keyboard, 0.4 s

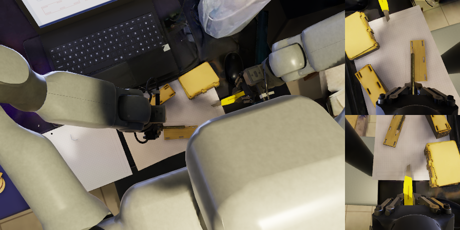R 184 1245 257, -28 95 -12, -38 0 92, 20. L -32 1252 171, 26 96 2, 3 1 -100, 7. Camera 1283, 0 99 16, 100 0 0

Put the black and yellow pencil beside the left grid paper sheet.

R> a31 f5 s11 e1 x11 L> a41 s20 e1 x7
